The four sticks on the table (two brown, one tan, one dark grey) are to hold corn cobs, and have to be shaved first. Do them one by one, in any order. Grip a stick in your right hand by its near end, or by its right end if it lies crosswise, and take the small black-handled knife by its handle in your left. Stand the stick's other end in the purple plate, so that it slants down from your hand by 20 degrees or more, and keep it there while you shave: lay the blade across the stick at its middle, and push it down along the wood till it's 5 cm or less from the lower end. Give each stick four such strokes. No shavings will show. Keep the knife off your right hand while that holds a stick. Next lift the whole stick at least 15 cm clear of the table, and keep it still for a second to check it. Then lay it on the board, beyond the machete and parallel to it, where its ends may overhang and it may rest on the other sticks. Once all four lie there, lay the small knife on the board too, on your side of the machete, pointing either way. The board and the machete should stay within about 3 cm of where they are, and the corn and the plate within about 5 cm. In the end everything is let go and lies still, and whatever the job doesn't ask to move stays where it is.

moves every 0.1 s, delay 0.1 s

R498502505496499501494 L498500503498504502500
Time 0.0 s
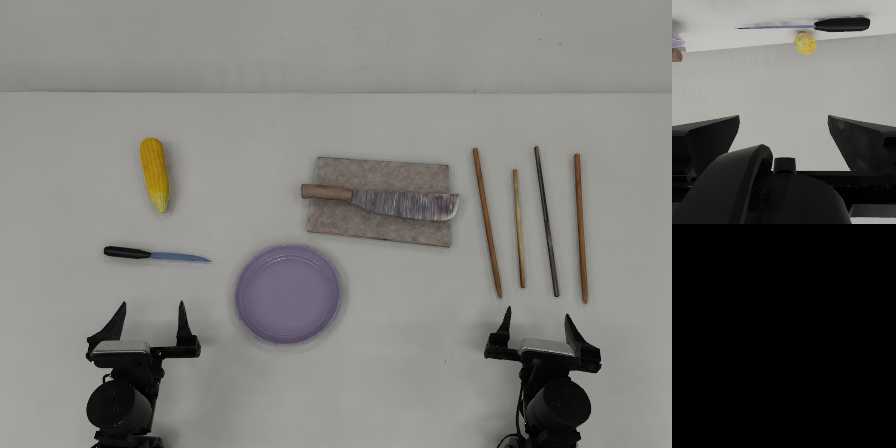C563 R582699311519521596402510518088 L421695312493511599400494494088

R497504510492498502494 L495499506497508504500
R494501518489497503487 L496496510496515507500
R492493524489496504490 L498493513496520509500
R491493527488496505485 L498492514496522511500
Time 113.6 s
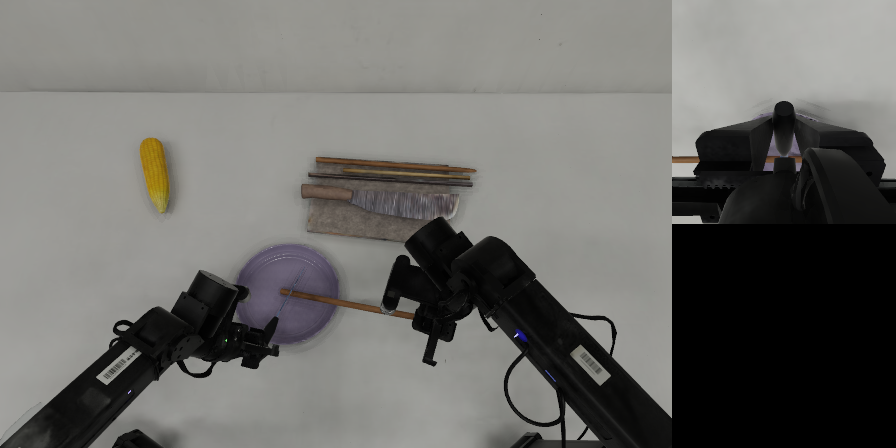C563 R531686302489599505466501406011 L466705294543590511411539522020

L520482488505511496490
L521485489503511497490
L522484490503510497490
L525483489503511497490
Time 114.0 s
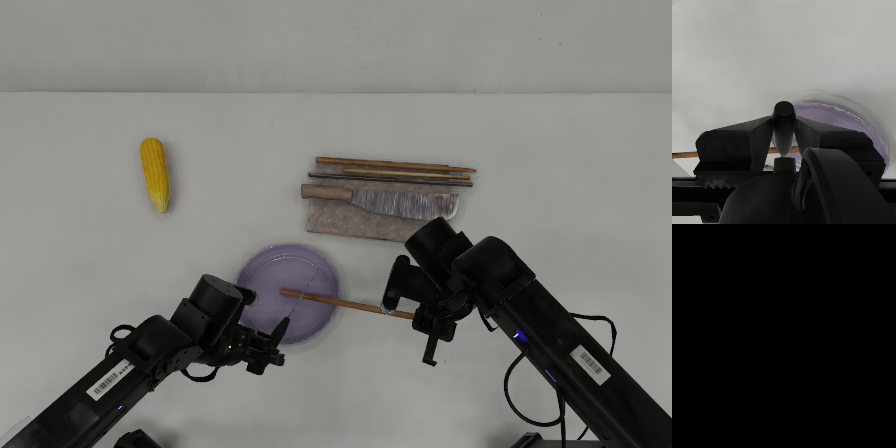C563 R531686302489599505466501406011 L472699291548587513416542534020

L522484491502510497490
L522485492502509497490
L526483490502510497490
L524484491502509497490
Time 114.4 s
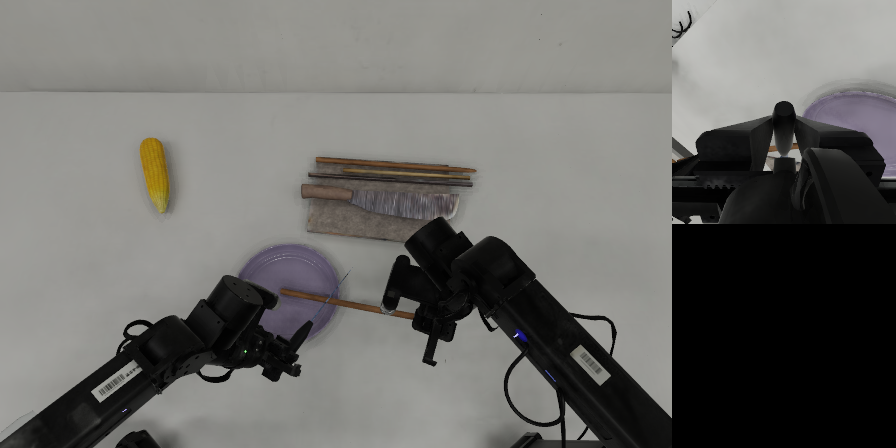C563 R531686302489599505465501406011 L481693289553584510423543547020

L521498491498509501490
L520511490494509506490
L508514493494505506490
L495511497496500503490
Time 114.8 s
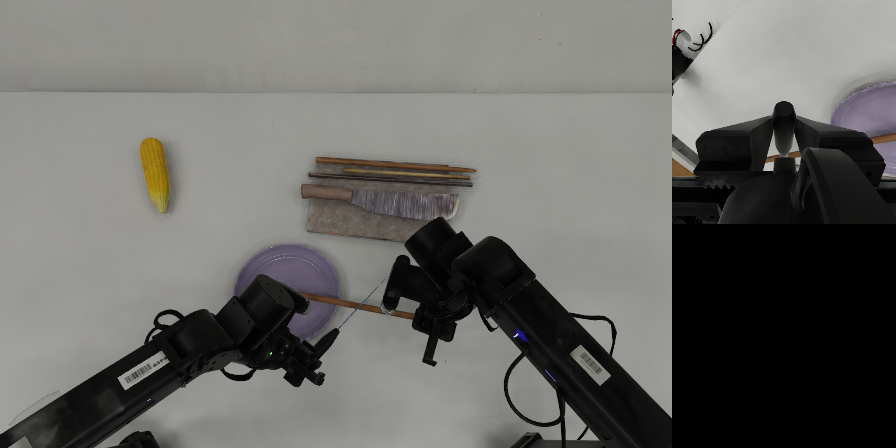C563 R531686302489599505465501406010 L489692286552585503427542554020

L479514502496494503490
L471519505494491504490
L474517505495492504490
L474517505495492504490
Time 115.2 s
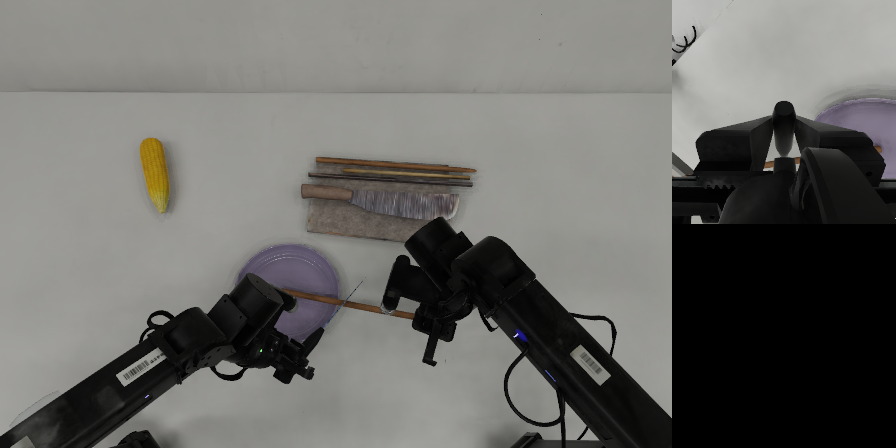C563 R531686302489599505465501406010 L482697288548587504422542546020

L471518506494490504490
L476516505495491503490
L476516505494490503490
L473517508493488504490
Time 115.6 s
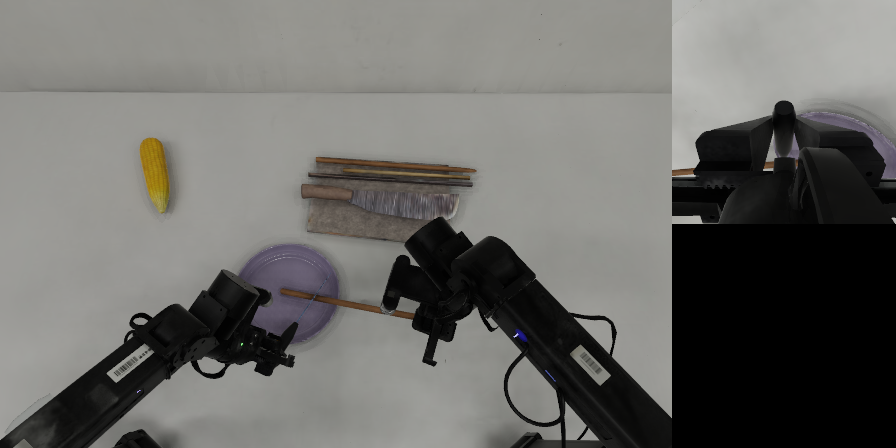C563 R531686302489599505465501406010 L473702291544590505415540534020

L478514506494490503490
L486504502498494500490
L491496501502496498490
L507487495504504497490
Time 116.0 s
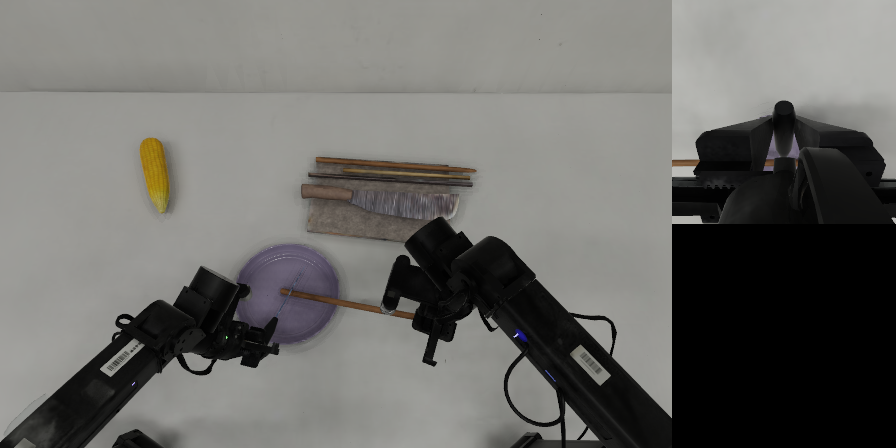C563 R531686302489599505465501406010 L466705294542591508411539522020

L521482489505511496490
L520485489503510497490
L521485490503510497490
L525482489503512497490
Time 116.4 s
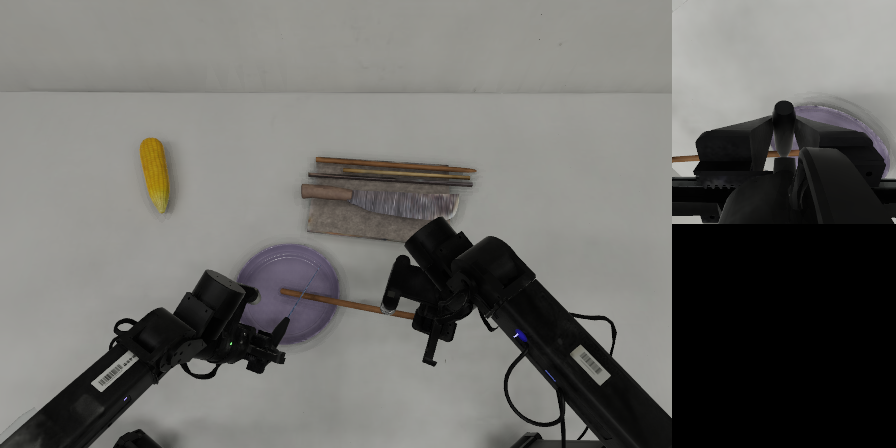C563 R531686302489599505465501406010 L472699291547588509415541534020

L522485491503510497490
L522485491502509497490
L526483490502510497490
L524483492502509497490
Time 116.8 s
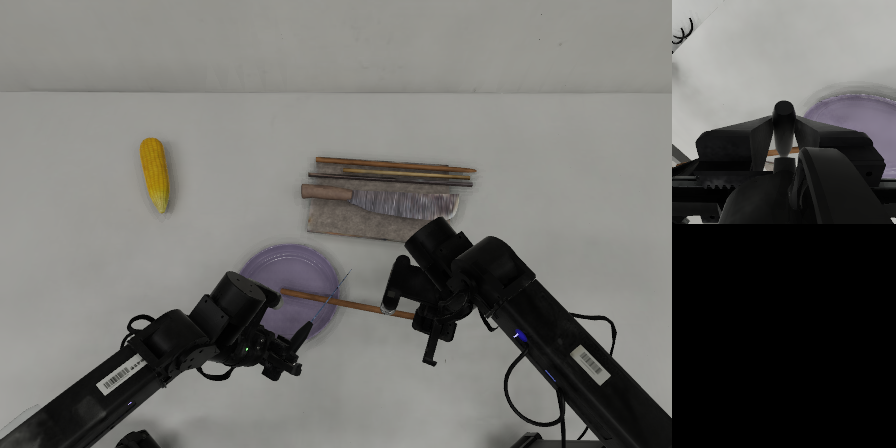C563 R531686302489599505465501406010 L481693288551585507423543547020

L520499491497509501490
L520512489493509506490
L508515492493506506490
L495511497496501503490
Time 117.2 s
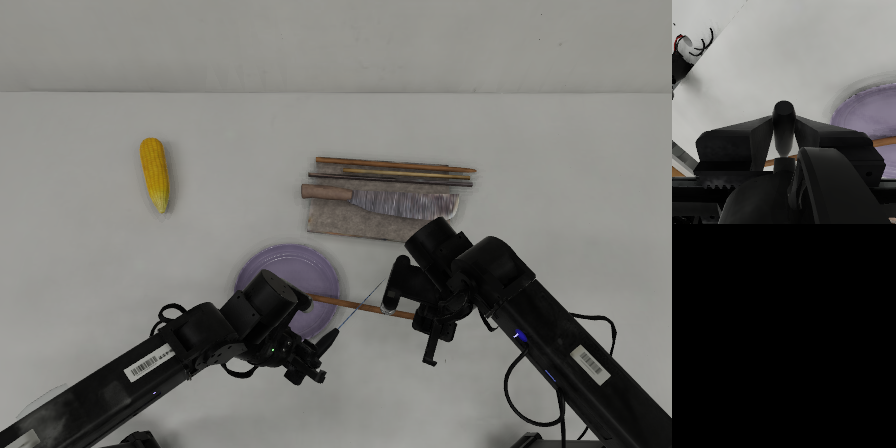C563 R531686302489599505465501406010 L489692286550587500427542554020

L480513502496494503490
L471519505495491504490
L474516505495491504490
L474516505494491504490
